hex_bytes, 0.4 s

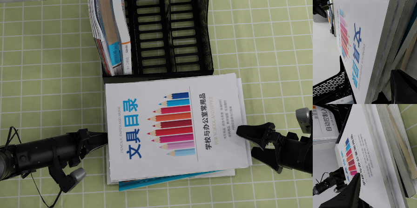R 199 986 220, -80 48 36, 42 88 -23, 100. L -112 1008 231, 84 45 31, -42 89 -15, 0. Camera 1071, 0 96 30, 100 0 0

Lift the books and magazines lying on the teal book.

79D7F18E882274E7980008217D586A80D8087FCFFF
